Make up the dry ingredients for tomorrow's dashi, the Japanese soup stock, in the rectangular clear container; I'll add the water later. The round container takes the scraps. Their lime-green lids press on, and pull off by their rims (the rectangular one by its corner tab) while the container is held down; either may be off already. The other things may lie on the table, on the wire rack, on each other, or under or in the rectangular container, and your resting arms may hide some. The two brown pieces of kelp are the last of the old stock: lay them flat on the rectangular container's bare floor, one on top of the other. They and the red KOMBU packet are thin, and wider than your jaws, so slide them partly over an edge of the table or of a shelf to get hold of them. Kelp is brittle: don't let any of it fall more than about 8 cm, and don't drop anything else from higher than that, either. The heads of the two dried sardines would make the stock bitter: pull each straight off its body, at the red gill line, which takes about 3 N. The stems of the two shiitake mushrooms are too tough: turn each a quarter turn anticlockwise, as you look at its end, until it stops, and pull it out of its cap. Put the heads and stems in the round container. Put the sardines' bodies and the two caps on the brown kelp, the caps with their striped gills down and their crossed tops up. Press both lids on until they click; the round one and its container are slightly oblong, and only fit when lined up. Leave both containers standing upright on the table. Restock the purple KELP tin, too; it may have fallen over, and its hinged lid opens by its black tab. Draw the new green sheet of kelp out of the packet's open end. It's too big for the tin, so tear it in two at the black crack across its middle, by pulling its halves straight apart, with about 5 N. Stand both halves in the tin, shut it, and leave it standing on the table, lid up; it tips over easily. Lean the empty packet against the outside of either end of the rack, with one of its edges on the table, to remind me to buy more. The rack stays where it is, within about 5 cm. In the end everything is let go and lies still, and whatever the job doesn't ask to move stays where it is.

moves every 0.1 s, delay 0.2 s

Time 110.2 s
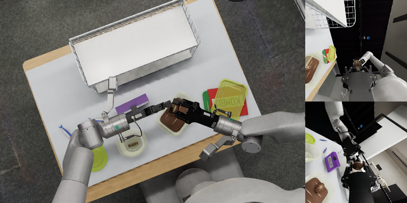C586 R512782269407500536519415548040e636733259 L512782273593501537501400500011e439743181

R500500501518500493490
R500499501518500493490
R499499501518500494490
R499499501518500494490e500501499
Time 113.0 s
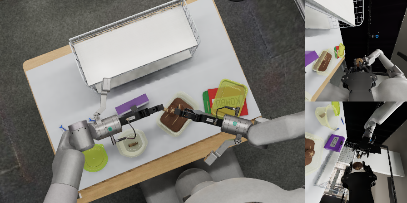C586 R516788265405518525477405480040e638724264 L505788269591522534522402505010e433736179

R501512502505491484490 L487512487496502517491
R501512501504491484490 L487512486496502517491
R502511502504491484490 L487513485496502518491
R501511502504491484490e496492506 L488513485496502518491
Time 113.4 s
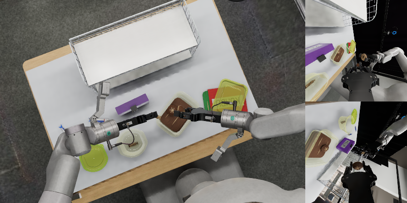C586 R517794265409538515460413472040e639718267 L500794264585544530544411509010e429731175

R500512501504491484490e493495507 L488513486496502517491
R499511499504491485490 L488513486496502517491
R499511499504491485490 L488513487495501518491
R499511500504490484490 L488513486495501518491
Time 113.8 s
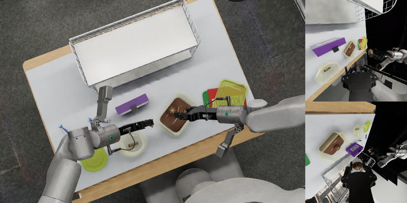C586 R519801264420559506443427463040e637714269 L494800258570567524566426513010e427726173

R499512499504490484490 L489513486496501517491
R499512501504491484490 L489513486495501517491
R499513499503491484490 L489513486495502517491
R499513500504490484490 L490512488495502517491
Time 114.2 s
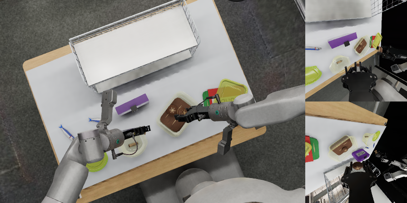C586 R520807263436577500433444451040e630713275 L489807252550585517584448516010e426724173

R499513500504490484490 L491513487495501517491
R499513499503490484490 L492512487495502516491
R499513499503490484490 L493511487495502514491
R499513500504490484490e462505506 L493510490496501513491
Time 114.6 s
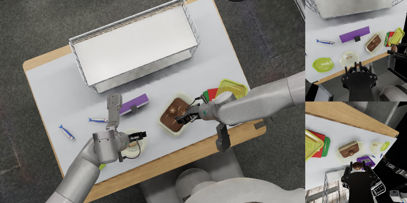C586 R522814262460592496429466439040e615712281 L482813246523597508595476518011e427726177

R499513499504490484490e461507504 L495512491496501511491
R499514497503491485490 L497513493497501509491
R498513497502493488490 L498522495498500506491
R499512497502494490490 L499531496498500503491
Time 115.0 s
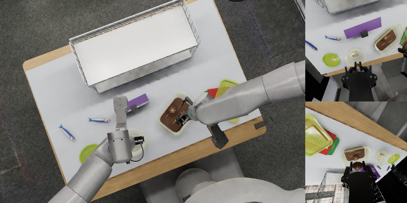C586 R523820262484599497432487428040e601714284 L479818242505600502598495517011e429729181

R500520498502495492490 L500530495
R500527498501496493490 L500525497
R501532498500498496490 L500519498e503503506
R499533497 L501515498e502502506
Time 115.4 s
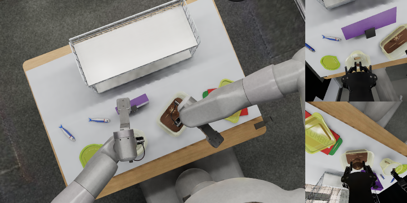C586 R523827262498600499436498423040e589717283 L478829241500600501599500516011e432733184

R501526497 L499508500500500501514
R500518497 L500503499500500500513
R499509499500500500514 L500501499500500500510
R500503499500500500507
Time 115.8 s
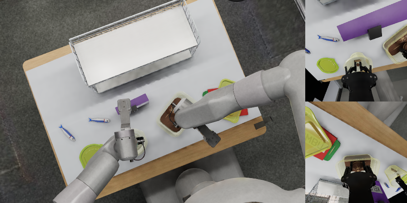C586 R524838262500600499437499422040e585723280 L478834241500600500599500517016e433734185

R500500500500500500505
hold
hold
hold
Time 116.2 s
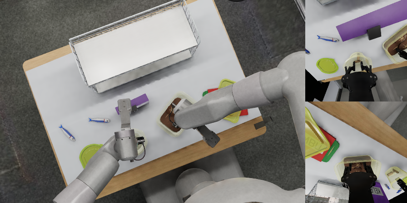C586 R524840262500600499437499422047e584724279 L479834241500600500599500516022e433734185

L499493499
L499485500
R499493500 L500475502
R499485500 L500469502
R499475502 L500465503
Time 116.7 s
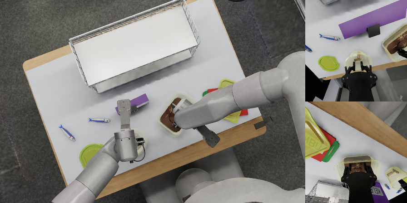C586 R524839261500600499437499422047e585723280 L478830240500600500599500517022e432733185

R499469503e512489506 L500464503
R499474504e511492504 L500478503
R499483502 L500492503e495488506
R500488502 Le496489508
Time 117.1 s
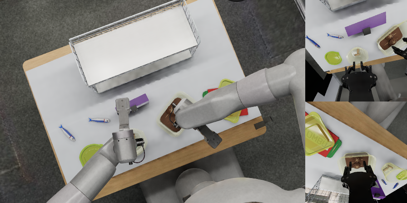C586 R524830261500600499437499422047e587720281 L478817240500600500599500517022e429728184

R499490502 L499498501
R499491502
R499492501
R500493501
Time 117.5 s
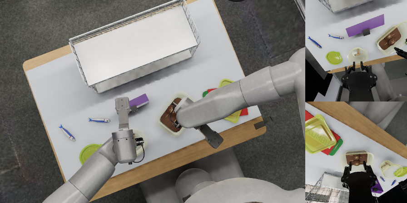C586 R524825261500600499437499422047e589718282 L478816240500600500599500517022e428725185

R500493501 Le498492506
R499493502 Le497491507
R499495502 L499499501
R500497502
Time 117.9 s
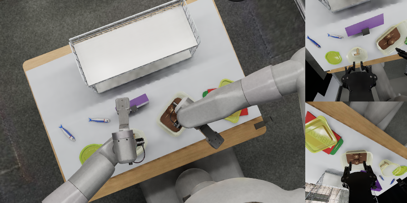C586 R524823261500600499437499422047e589716283 L478816240500600500599500517022e427724186

hold
hold
hold
L486505501501495501513
L472510501503491501513
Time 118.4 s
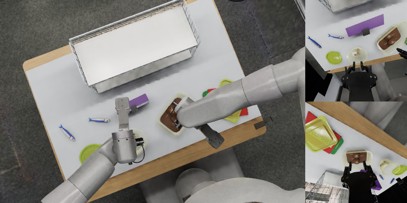C586 R524822261500600499437499422047e590716283 L478816240500600500599500517022e427723186

L462513500503489502508
L476508499501493502500
L476508500502492502500
L470510501503490502500
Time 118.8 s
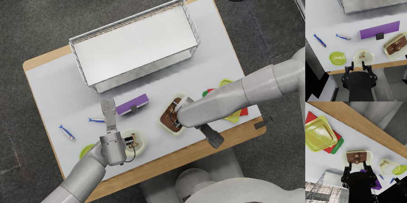C586 R524822262500600499437499422047e590716283 L469820241499600503596501527033e425721182

L462513499503489503500
L477508500502493501500
L476508499501493501500
L470510501503490502500
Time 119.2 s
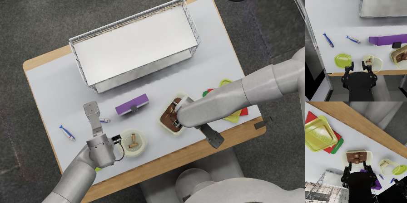C586 R524822262500600499437499422047e590716283 L458823241496600507592501539033e425720177

L462512499503488503500
L477508498501493502500
L476508499502493502500
L470510501503491502500
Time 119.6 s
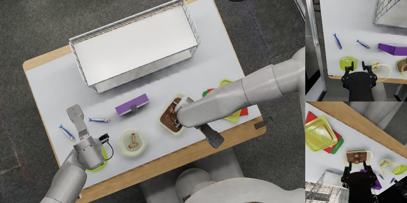C586 R524822262500600499437499422047e590716283 L448827242493599510586501550033e424719174

L464512499502490502500
L476508499502493501500e502505493
L480506499502494502500e502505493
L482507498501494501500
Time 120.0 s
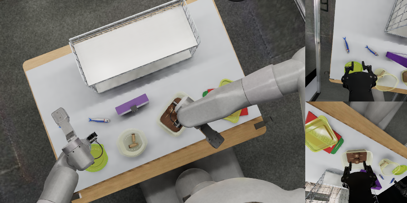C586 R524822262500600499437499422047e590716283 L436831242489599513579501561033e424719173

L482506499501495501500
L485505500501495501500
L488504499501496501500
L491503500
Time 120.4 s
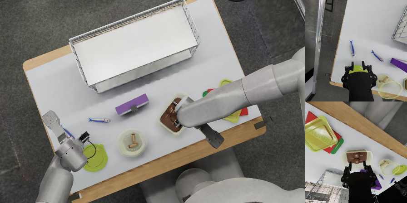C586 R524822262500600499437499422047e590716283 L429833242487598514575501567033e425720171

L493503500500498500500
L493503500500498501500
L495503500501498500500
L494502500
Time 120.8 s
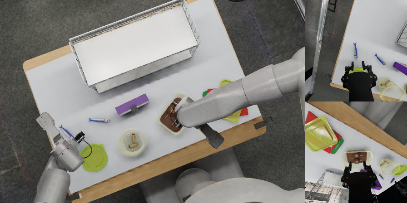C586 R524822262500600499437499422047e590716283 L425834242486598514572501570033e425721171

L493502499500498501500
L495501499
L498501500
hold
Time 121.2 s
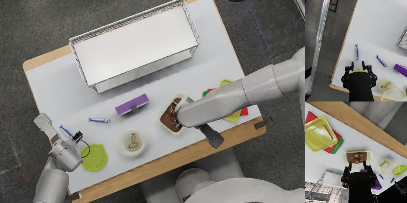C586 R524822262500600499437499422047e590716283 L423835242485598515570500571033e425721171

hold
hold
L498511501
L496523501
L498523500
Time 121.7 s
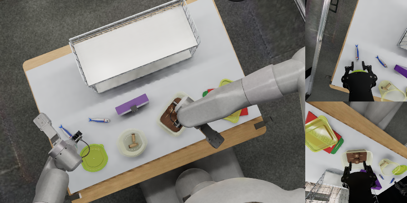C586 R524822262500600499437499422047e590716283 L423835242485598515570500571033e425721171

L498518500
L498509501500500500492
L499503499500500500492
L500501499500500500484
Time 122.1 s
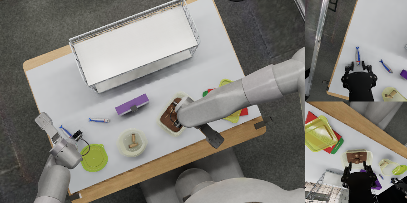C586 R524822262500600499437499422047e590716283 L422843243485598515570500572033e427725175

L500501499500500500484
L500500499500500500486
L500500499500500500489
L499500499500500500491
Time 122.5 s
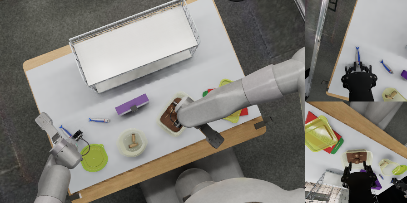C586 R524822262500600499437499422047e590716283 L422844243485598515570500572015e427726175

L499500499500500500495
L499500499500500500495
L499487499500500500495
L499473499
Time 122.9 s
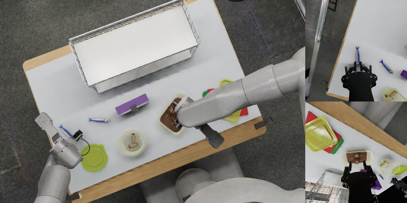C586 R524822262500600499437499422047e590716283 L422844243485598515570500572013e427725174

L498465502
L499465502
L499479502
L499493502
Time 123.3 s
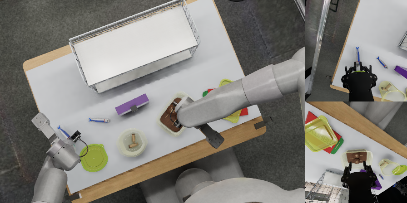C586 R524822262500600499437499422047e590716283 L422834242485598514570500572013e425721171

hold
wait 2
R499497501494505502491 L507493503504505506490
R499493503489510505491 L514486506508509512490
R500491509488513506494 L519485503509510512490
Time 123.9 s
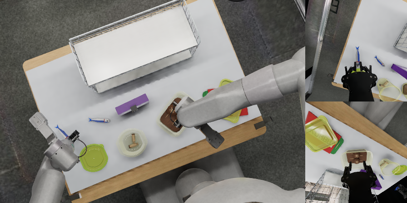C586 R523822261499600497437497423045e591716283 L422830243483597516571500571013e424718169

R501491508487513506500 L519485503510510512490
R500492507487513506500 L520486503510511512490
R501493507487514505500 L524487503509511511490
R501493506487514505500 L526488504509511510490
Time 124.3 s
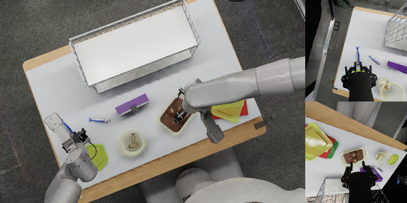C586 R523818262490598481427480434038e598715284 L427823247470590532579505562013e424717166

R501493506487513506500 L528489506510512510490
R501493505487513506500 L532490507510513509490
R501493506486513505500 L535491508509513509490
R501493506487513505500 L535492509509513508490
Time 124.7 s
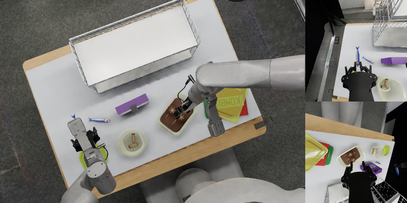C586 R522814264475590464418460458038e608715282 L438816250462576553588512547013e425719165

R501494506488513505500e517509493 L537493509509514506490e507516499
R502497503492508503500e512508494 L523497504505509504490e505512496
R502498502491508504500 L523498504504508504490
R499494502488510505500 L529493509508512506490
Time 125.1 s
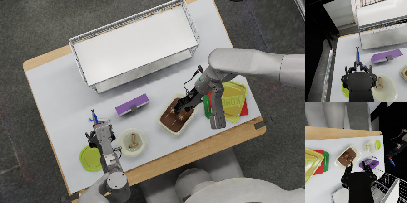C586 R521810266462581455417449478038e614717280 L450812255465564569593517532013e426724165

R502498504492508503500 L524497505505509503490
R501497504492508503500 L522498504505509503490
R500493503489511505500 L529493510508513505490
R502497504493508503500 L523498505504509503490
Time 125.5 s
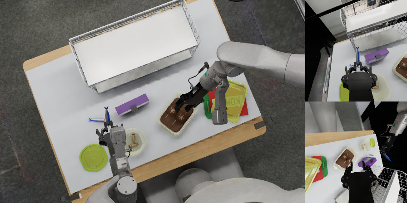C586 R521807267451571449419442497038e617719278 L460809258472555579596521520013e428728166

R502498503492508503500 L522497505504510503490e504507498
R499493503488511505500 L530493509507515505490e505508498
R502498503492507503500 L520497505505509503490
R502498503492507503500 L520497505505509502490
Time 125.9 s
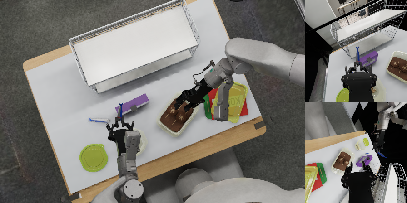C586 R520804269440560447424438516038e620720277 L471806262483545588596526505013e429730167

R499493504488511505500 L529493508507515504490
R502495505486513505500 L534493510507518504490
R502495504486513505500 L531493510507517504490
R501494504487513505500 L528495510507517504490
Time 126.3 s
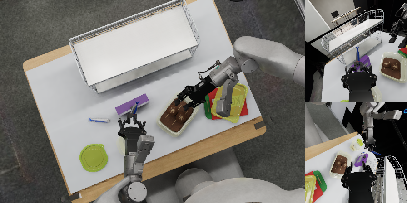C586 R520801270429548448431437536038e623722275 L482803265498536593594531490013e430732168

R501494504487512505500 L527497509507518504490
R502494504486512505500 L524498508507518503490
R502495504486513505500e510512488 L522499507507518503490e502503504
R502499502492507503500e507510490 L519501506506518504490e502503505
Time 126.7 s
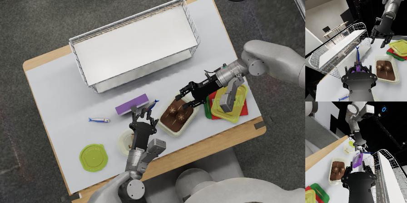C586 R519796273417531454445441559038e626724272 L494801269521527594587539470013e431733172

R503504498497502500500 L517503506505517503490
R501502499 L515503506506518503490
R500501499 L514504505506519503490
L507504503503511502490
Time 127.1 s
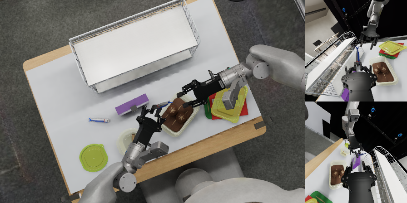C586 R520795274412524459453445569038e629727269 L502801271545520587575546451013e431733175

L506503503502509502490
L510504501503512502490
L508503503503511502490
L505503502501506501490
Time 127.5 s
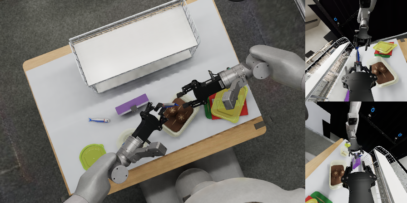C586 R520795274412524459453445569038e629727269 L506802272560517578563550441013e432734179

L504502501502506501490
L506502500502508501490
L506503501502508501490
L506503501502508501490e505505506
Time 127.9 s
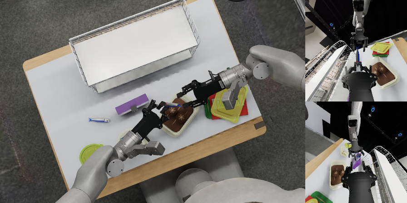C586 R520796273412524459453445569038e629727269 L509803273568516572555553436013e433735183

L506503501502508501490
L503501501501504501490
Re501504497
Re501504497
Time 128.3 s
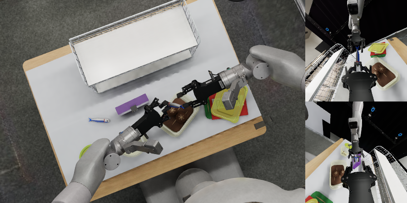C586 R520796273412524459453445569038e629727269 L511804274575515565548555432013e434736186

hold
hold
hold
hold
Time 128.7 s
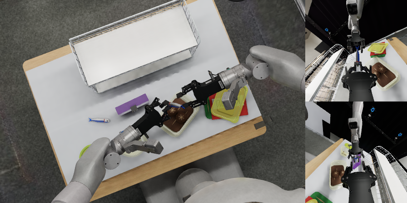C586 R520796273412524459453445570038e629728268 L511804274575515564547556432013e434736186

R495502497
R490504494
R487502492
R489501493
R493500496
R494500496
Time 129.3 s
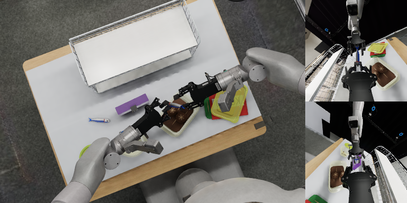C586 R517797272412525460453446569038e628729269 L511804273575516564547556432013e434736186

R493501496
R491501495
R491501496
R494500497
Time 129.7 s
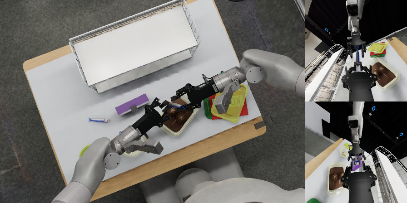C586 R515798271412525460453446569038e627730269 L511804273575516564547556432013e434736186

R497500499500500501462e500505497
R499500500500500501462e500504497
R499500498500500500475
R499499500500500500487
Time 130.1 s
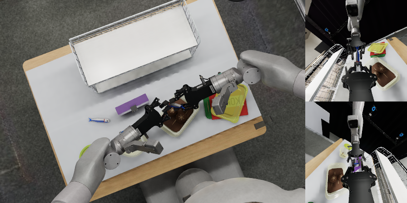C586 R513798270412524460453445569025e626731268 L511804273575516564547556432013e434736186

R499499500500500501487
R499498500500500501487
hold
hold
